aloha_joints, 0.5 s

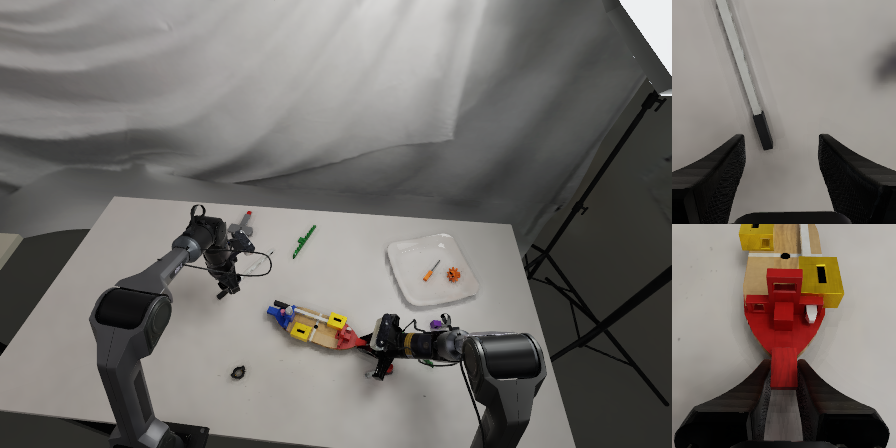R joints 8 111 -34 -83 -46 22, 276 -103 27, 20 74 -64, 97 -26 0, 18. L joints -4 116 -86 -1 66 43, 392 270 80, 0 -2 -100, -74 -67 1, 56. Camera -70 -37 919, 64 3 -77, 9 -100 3
[-0.072, 2.026, -1.494, -0.018, 1.155, 0.753, 0.56, 0.140, 1.935, -0.599, -1.443, -0.794, 0.392, 0.18]

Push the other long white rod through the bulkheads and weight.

[-0.019, 2.020, -1.449, 0.008, 1.122, 0.598, 0.56, 0.140, 1.935, -0.599, -1.443, -0.794, 0.392, 0.04]
